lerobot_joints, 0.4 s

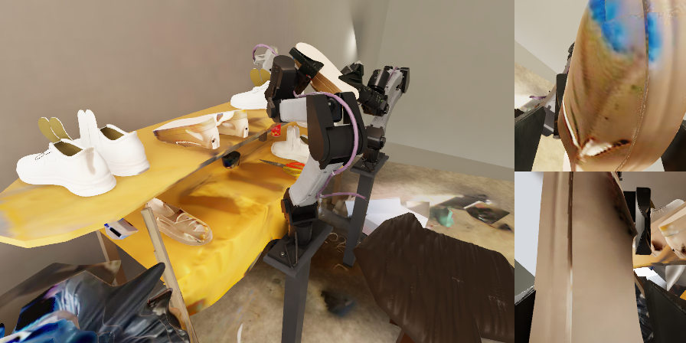R joints 89 45 21 59 39 31, 96 -32 424, 64 63 45, 66 -15 -73, 77. L joints -36 60 44 41 47 -71, 152 21 461, 7 -95 30, -63 18 76, 87. Camera -270 870 615, 53 -71 -47, -80 -60 0
{"right_j1.pos": 89.1, "right_j2.pos": 45.5, "right_j3.pos": 21.3, "right_j4.pos": 59.1, "right_j5.pos": 38.9, "right_j6.pos": 31.4, "right_grip.pos": 89, "left_j1.pos": -36.1, "left_j2.pos": 59.5, "left_j3.pos": 43.6, "left_j4.pos": 41.3, "left_j5.pos": 46.8, "left_j6.pos": -71.1, "left_grip.pos": 100}

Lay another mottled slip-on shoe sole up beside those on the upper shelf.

{"right_j1.pos": 89.1, "right_j2.pos": 45.5, "right_j3.pos": 21.3, "right_j4.pos": 59.1, "right_j5.pos": 38.9, "right_j6.pos": 31.4, "right_grip.pos": 43, "left_j1.pos": -37.5, "left_j2.pos": 60.7, "left_j3.pos": 46.8, "left_j4.pos": 39.3, "left_j5.pos": 44.4, "left_j6.pos": -68.6, "left_grip.pos": 100}
